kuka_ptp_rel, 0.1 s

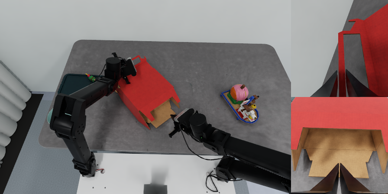R joints 50 56 21 6 9 4, 228 -77 116, 67 56 -49, 65 -76 0, 0. L joints -17 100 64 15 0 62, 507 156 178, 89 -26 -37, -45 -36 -82, 9. Camera -137 34 872, 53 2 -85, 3 -100 -1

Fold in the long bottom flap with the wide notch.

R: PTP_REL {A1 -0.77, A2 5.05, A3 6.82, A4 -3.91, A5 -0.41, A6 0.31}
L: GRIP(0.0)
